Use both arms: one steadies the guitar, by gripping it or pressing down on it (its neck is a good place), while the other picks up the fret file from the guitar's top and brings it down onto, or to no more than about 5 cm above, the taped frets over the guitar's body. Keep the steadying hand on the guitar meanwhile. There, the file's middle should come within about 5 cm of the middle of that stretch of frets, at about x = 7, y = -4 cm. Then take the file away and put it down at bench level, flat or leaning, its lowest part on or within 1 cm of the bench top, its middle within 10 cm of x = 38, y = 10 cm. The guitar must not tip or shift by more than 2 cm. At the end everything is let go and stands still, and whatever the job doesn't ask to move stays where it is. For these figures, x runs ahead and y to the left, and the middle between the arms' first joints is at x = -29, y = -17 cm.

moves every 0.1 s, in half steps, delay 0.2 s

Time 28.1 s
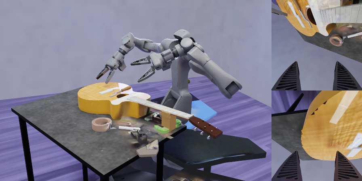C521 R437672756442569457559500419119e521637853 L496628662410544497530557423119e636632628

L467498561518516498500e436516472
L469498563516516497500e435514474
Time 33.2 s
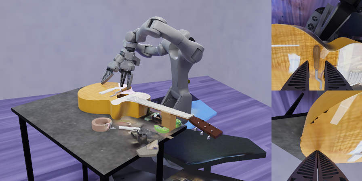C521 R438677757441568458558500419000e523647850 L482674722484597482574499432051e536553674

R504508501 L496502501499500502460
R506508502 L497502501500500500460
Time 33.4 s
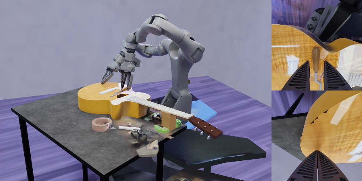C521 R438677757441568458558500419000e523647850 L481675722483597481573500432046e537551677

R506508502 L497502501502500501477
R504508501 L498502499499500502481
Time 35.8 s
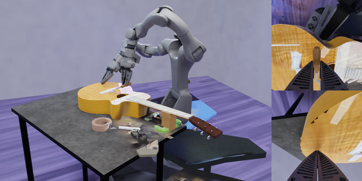C521 R438677757441568458558500419000e523647850 L481668722483597481573500432020e548542685

R506508502 L499494502e515490516
R504508501 L495494502
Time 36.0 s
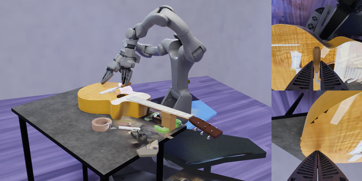C521 R438677757441568458558500419000e523647850 L482667722484597481574499432020e549542686

R504508501 L497496501
R506508502
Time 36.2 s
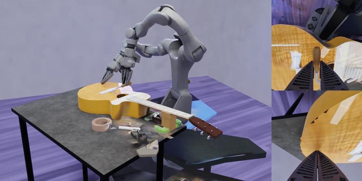C521 R438677757441568458558500419000e523647850 L481667722483597481573500432020e549541687

R506508502
R504508501
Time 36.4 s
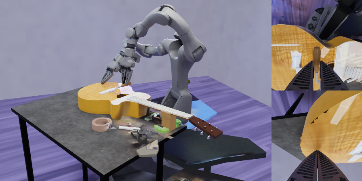C521 R438677757441568458558500419000e523647850 L481667722483597481573500432020e550541687

R504508501
R506508502
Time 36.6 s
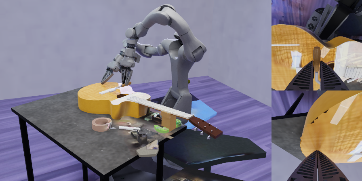C521 R438677757441568458558500419000e523647850 L481667722483597481573500432020e550541687

R506508502
R504508501
R504508501
R506508502
R506508502
R504508501 L495500492499502502490e506496502
R504508501 L483498466493510508490e520488503
R506508502 L476496432487520512490e541476504
R506508502 L477492405484528514490e563466504
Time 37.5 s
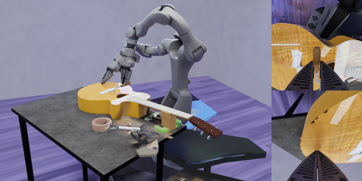C521 R438677757441568458558500419000e523647850 L480667721481596481572501431020e551540688

R504508501 L499486391486532510490e580460503
R504508501 L532488388490534505490e594460504
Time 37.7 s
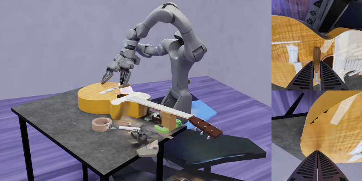C521 R438677757441568458558500419000e523647850 L477667712475594478567500426020e555538688

R506508502 L567492397494530498490e603462503
R506508502 L601500415501524492490e605470504
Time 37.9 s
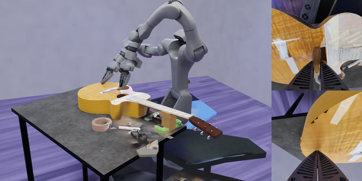C521 R438677757441568458558500419000e523647850 L477667700470593477558499419020e563534688

R504508501 L619506441507520488490e601478503
R504508501 L623508466511514487490e590484503
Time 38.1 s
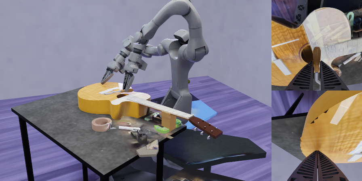C521 R438677757441568458558500419000e523647850 L485667690470593480550497414020e572531689

R506508502 L603508486510510489490e572492501
R506508502 L567504497506506494490e547496500
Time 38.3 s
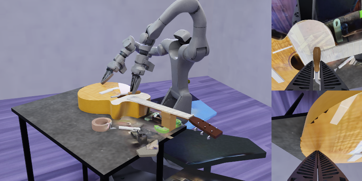C521 R438677757441568458558500419000e523647850 L498668684473595485545498411020e581529689

R504508501 L528500499e522498499
R504508501 L507500498
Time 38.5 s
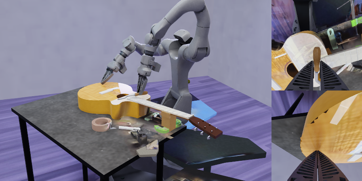C521 R438677757441568458558500419000e523647850 L507669683476597489543500410020e588528689

R506508502
R506508502 L503502497
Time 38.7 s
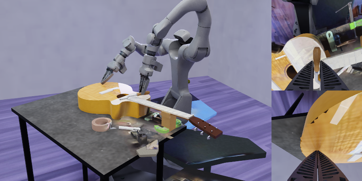C521 R438677757441568458558500419000e523647850 L509669684477597490542501409020e590528689

R504508501 L503502497
R504508501 L503502497
R506508502
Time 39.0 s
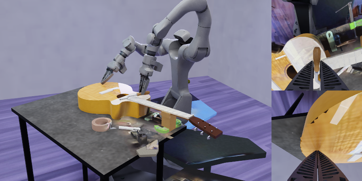C521 R438677757441568458558500419000e523647850 L509669684477597490542501409020e590528689

R506508502
R504508501
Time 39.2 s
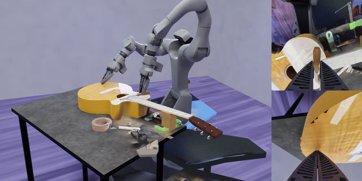C521 R438677757441568458558500419000e523647850 L509669683477597490542500409020e590528689

R504508501
R506508502
R506508502
R504508501
R504508501
R506508502 L493498502502502501490e495500496
R506508502 L472494507503504503490e484500490
R504508501 L447488513507508505490e471502481
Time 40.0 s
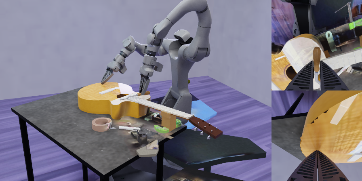C521 R438677757441568458558500419000e523647850 L509669683477597490542500409020e590528689

R504508501 L420482516511512506490e456504474
R506508502 L402480511512514509490e445508465
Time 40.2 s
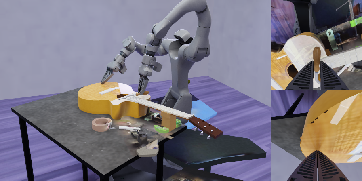C521 R438677757441568458558500419000e523647850 L504668684474596492539503408020e587528687

R506508502 L390480503512516509490e435512457
R504508501 L384482490512514509490e427518450
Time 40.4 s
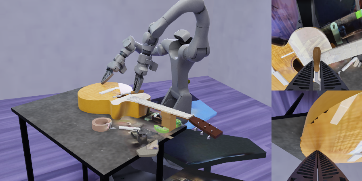C521 R438677757441568458558500419000e523647850 L496666685472596496535506406020e583528685

R504508501 L381488470512514509490e422526446
R506508502 L383498447510512508490e416534444
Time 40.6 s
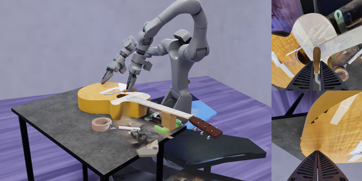C521 R438677757441568458558500419000e523647850 L482663684467594503527512405020e575530679

R506508502 L391510424507508505490e414542443
R504508501 L404524401503506503490e417550442
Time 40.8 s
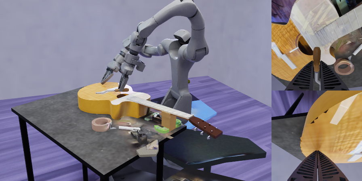C521 R438677757441568458558500419000e523647850 L472662680465593506523515404020e569533675

R504508501 L423540378498504499490e419558443
R506508502 L443552364495500496490e424564445
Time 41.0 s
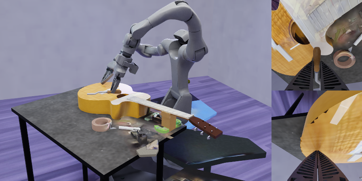C521 R438677757441568458558500419000e523647850 L461662671463592508519517403020e561537669

R506508502 L464562353494498494490e429568449
R504508501 L484566350493496491490e439570452
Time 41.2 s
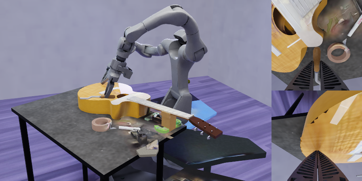C521 R438677757441568458558500419000e523647850 L453666658463593507518515403020e553542664

R504508501 L503568352491494488490e445568457
R506508502 L516564361491494488490e454566462
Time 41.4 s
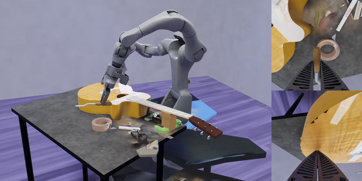C521 R438677757441568458558500419000e523647850 L450672642465593504519511402020e547549659

R506508502 L525558377491492488490e462558469
R504508501 L527548401493492489490e470550476
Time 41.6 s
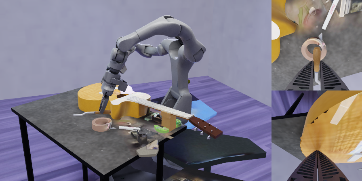C521 R438677757441568458558500419000e523647850 L451678626468595500521507402020e542555655

R504508501 L524536428495496492490e479538482
R506508502 L516522457498498495490e489524490
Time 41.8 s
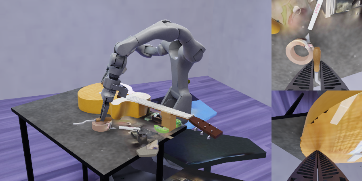C521 R438677757441568458558500419000e523647850 L453683614472596496523503403020e538560652

R506508502 L506510483e495510496
R504508501 L501504496
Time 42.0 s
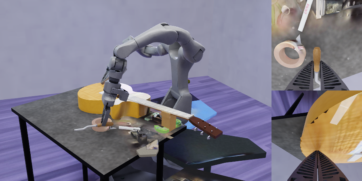C521 R438677757441568458558500419000e523647850 L456686608474597494524501403020e537564650

R504508501
R506508502
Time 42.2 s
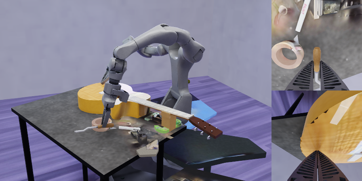C521 R438677757441568458558500419000e523647850 L456687607475597494525501403020e536565650

R506508502
R504508501
R504508501
R506508502
R506508502
R504508501
R504508501
R506508502
R506508502
R504508501
R504508501 L500512500
R506508502 L500524500
R506508502 L499526502
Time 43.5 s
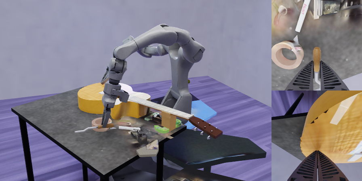C521 R438677757441568458558500419000e523647850 L456687606475597494525501403020e536565650

R504508501 L501526504e512514468
R504508501 L499530502e516516461
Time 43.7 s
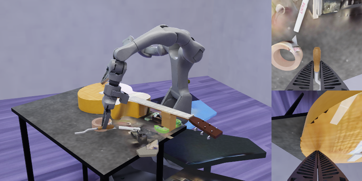C521 R438677757441568458558500419000e523647850 L456689606475597494525500403020e536566649

R506508502 L510538495
R506508502 L507526498
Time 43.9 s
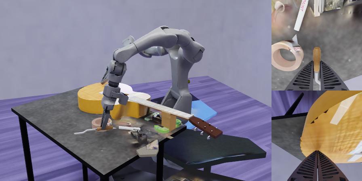C521 R438677757441568458558500419000e523647850 L455691607474596494524500403020e537567647

R504508501 L499518502
R504508501 L499520502e512516472
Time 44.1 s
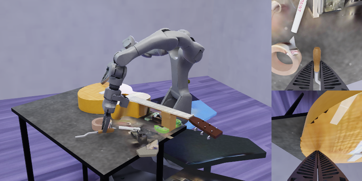C521 R438677757441568458558500419000e523647850 L456695606475597494525501403020e537569644

R506508502 L499522502e514518467
R506508502 L511526498
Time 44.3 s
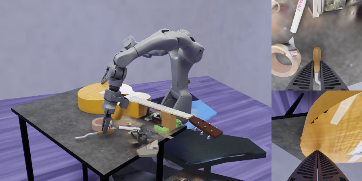C521 R438677757441568458558500419000e523647850 L455696607475597494525501403020e537570643

R504508501 L507516498
R504508501 L500504500
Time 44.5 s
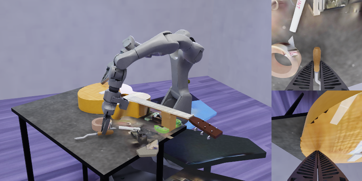C521 R438677757441568458558500419000e523647850 L456699606475597494525501403020e538571640

R506508502 L498500499498500499525
R506508502 L497500501498500499525
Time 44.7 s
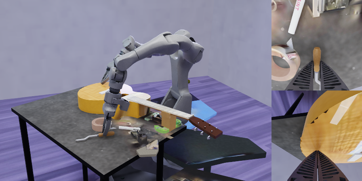C521 R438677757441568458558500419000e523647850 L456699606475597494525501403020e538572640

R504508501 L497500503499500502522
R504508501 L497500503501500503505
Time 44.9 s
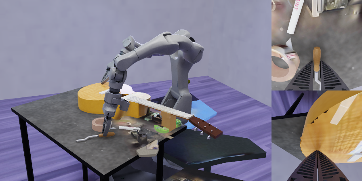C521 R438677757441568458558500419000e523647850 L456699606476597493525500403040e538572640

R506508502 L497498503
R506508502
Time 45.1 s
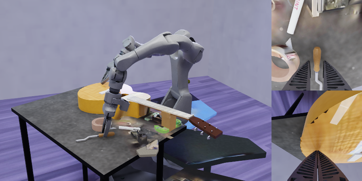C521 R438677757441568458558500419000e523647850 L456700606475597494525500403043e539572640

R504508501
R504502501 L499496502
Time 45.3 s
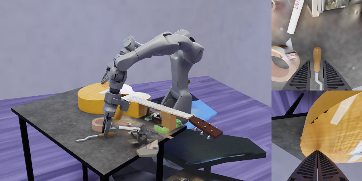C521 R438677757441568458558500419000e523647850 L456700606475597494525500403044e539572640

R506496502 L501494503
R506486502501500498514 L504484501
R503478503501500498512 L508476501
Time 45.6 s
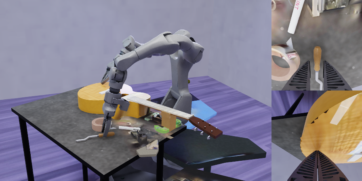C521 R439677757441569458559500419000e522647851 L456699607475597494525500403044e539571640

R499472504500502500510 L513472500e519490488
R499478504 L511482500e516496486
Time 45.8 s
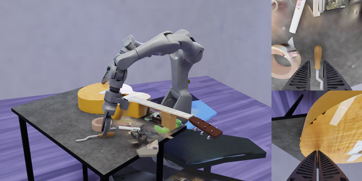C521 R440676757442570458559500419010e522645851 L456696607474596494525501403044e540570639

R499478504499500502531 L512484496
R501474503499500502531e492494497 L512478496
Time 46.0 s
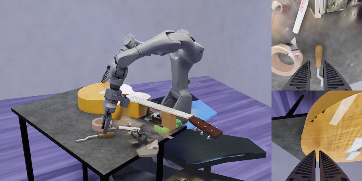C521 R440674757442570458559500419011e521643851 L456694608474596494525501403044e542569639

R503472503500500500517 L511472498
R501470503 L511472498
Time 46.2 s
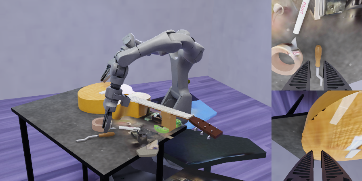C521 R440672757442570458559500419032e521642851 L457693607474596494525501403044e543568638

R499474504 L511476500
R501474504499502502531 L511476500499500497528
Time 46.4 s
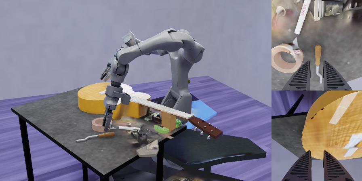C521 R440669757442570458559500419041e520641851 L458690607474596494525501403044e544567638

R501472504499502502531 L513474500499500497528
R503474503500500500516 L511472498500500500515e517488495
